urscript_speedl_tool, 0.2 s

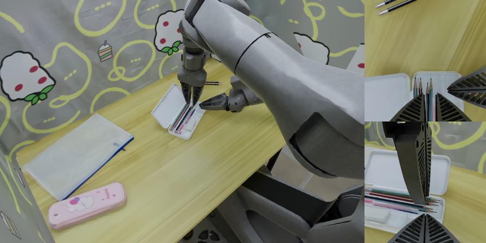R 90 697 743, -87 46 19, 22 -1 98, 0. L 44 678 746, 1 100 4, 91 1 -41, 16. Camera 722, 1 73 68, 100 -1 0

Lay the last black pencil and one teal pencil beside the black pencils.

speedl(in_tool([-0.004, 0.001, -0.002, 0.00, 0.00, 0.00]), a=5) # right
rq_move(255) # right
speedl(in_tool([0.003, 0.003, 0.001, -0.01, 0.01, 0.00]), a=5) # left
rq_move(219) # left
